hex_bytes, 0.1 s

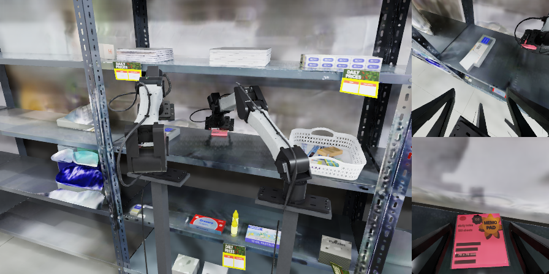R 78 449 1332, 11 66 74, 99 0 -15, 98. L -187 297 992, -11 65 75, 99 0 14, 86. Camera 473, 0 35 94, 100 -1 0

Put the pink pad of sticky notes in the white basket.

8077FF7FD8008008000008008008008008008001C6
